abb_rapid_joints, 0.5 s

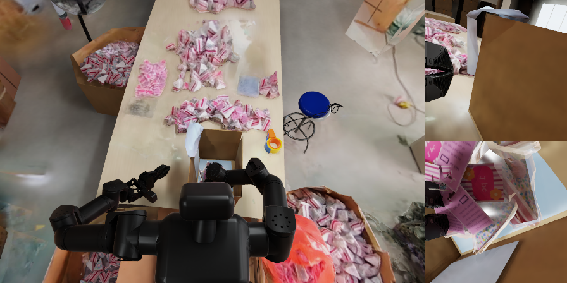R joints -62 -8 123 -65 22 26 32, 480 -26 69, 42 6 -91, 46 85 27, 0. L joints -8 69 -52 -95 -27 -18 19, 413 212 256, 67 -66 -33, -44 0 -90, 0. Camera -96 -17 1546, 46 -1 -89, 1 -100 1
T_ROB_R: MoveAbsJ [-62.5,-8.3,122.5,-64.8,21.8,26.5,31.5], vmax, fine, tool0;
T_ROB_R: g_MoveTo 0.0;
T_ROB_L: MoveAbsJ [-7.9,68.6,-51.7,-95.0,-27.5,-17.6,18.7], vmax, fine, tool0;
T_ROB_L: g_MoveTo 0.0;

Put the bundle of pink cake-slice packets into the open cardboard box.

T_ROB_R: MoveAbsJ [-68.9,-13.6,120.7,-76.6,20.4,27.6,37.1], vmax, fine, tool0;
T_ROB_R: g_MoveTo 21.1;
